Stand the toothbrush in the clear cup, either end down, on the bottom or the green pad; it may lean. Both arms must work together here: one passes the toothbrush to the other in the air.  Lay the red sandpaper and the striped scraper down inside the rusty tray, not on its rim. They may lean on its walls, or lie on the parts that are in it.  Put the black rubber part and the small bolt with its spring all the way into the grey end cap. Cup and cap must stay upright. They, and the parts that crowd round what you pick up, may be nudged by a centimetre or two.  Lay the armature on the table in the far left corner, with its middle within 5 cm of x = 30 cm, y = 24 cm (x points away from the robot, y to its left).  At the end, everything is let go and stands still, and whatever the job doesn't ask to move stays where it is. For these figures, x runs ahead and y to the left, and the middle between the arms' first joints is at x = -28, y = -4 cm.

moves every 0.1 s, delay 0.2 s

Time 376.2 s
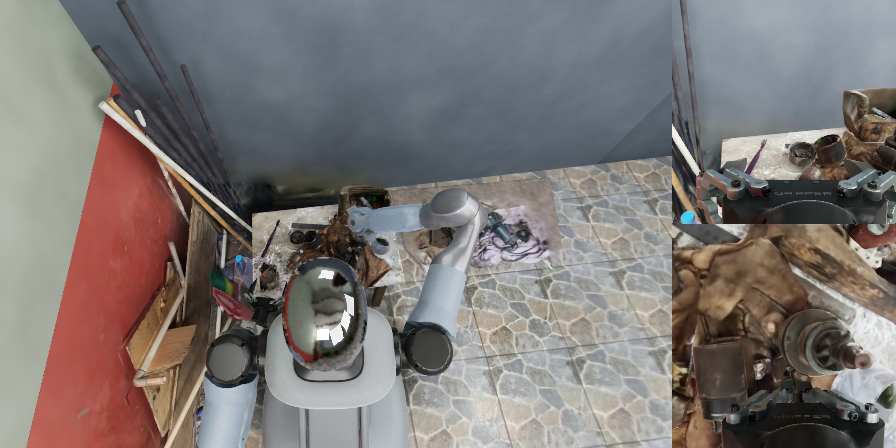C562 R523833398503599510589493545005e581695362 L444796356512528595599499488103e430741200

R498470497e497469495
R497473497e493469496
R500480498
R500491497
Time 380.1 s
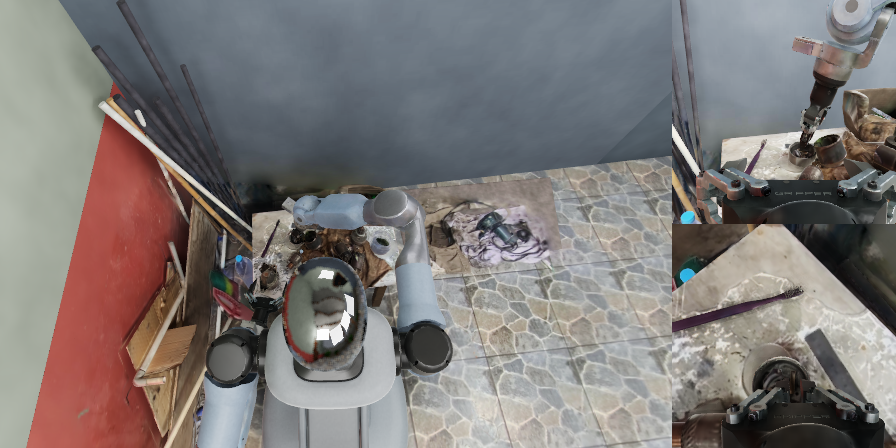C562 R460829413480596518557496582012e546707369 L444796356512528595599499488103e430741200

R499501498
R499501498
R499501498
R499501498
R499501498
R499501498
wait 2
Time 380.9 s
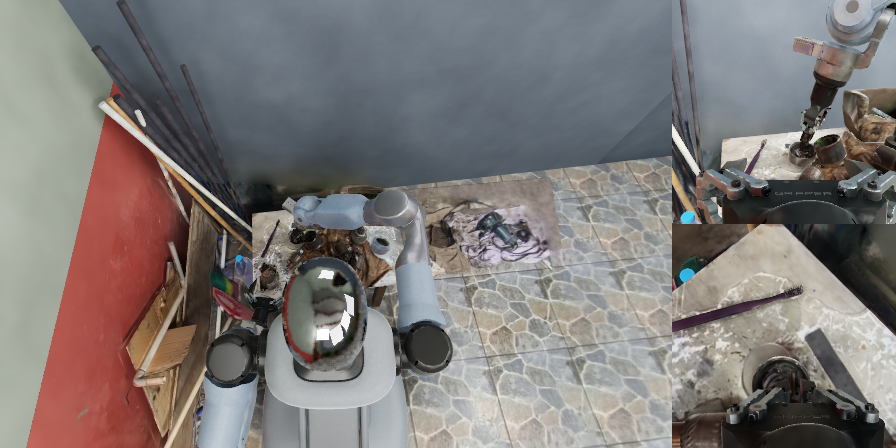C562 R460829412480596518557497582012e546707369 L444796356512528595599499488103e430741200

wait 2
R502488499
R504476497
R508458499501500501522 Le473496505
R512448497500500501522e517452495 Le466495507
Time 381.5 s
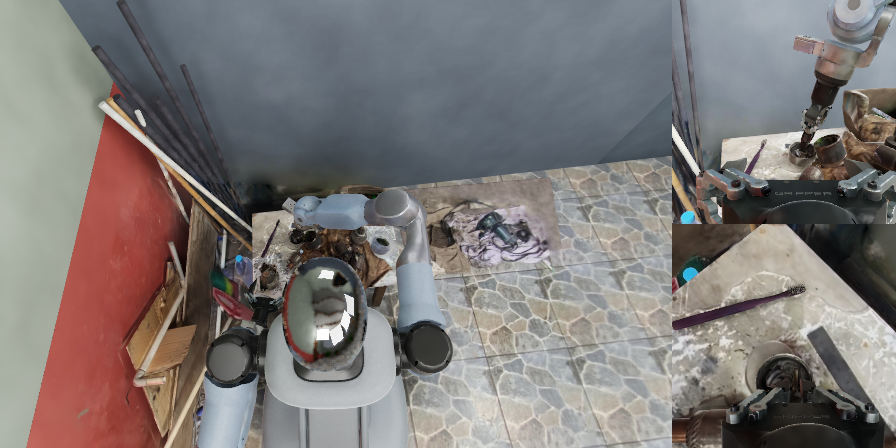C562 R461823411480596518557497582015e550701369 L444796356511528595599499488103e427741201

R523446495501502509516e542451489 L501503508495502501500
R532449494503504516505 L497505517491502502500
R544458488501506519500 L492501533488502504500
R538459483501505522500 L490503542484503505500e468553547
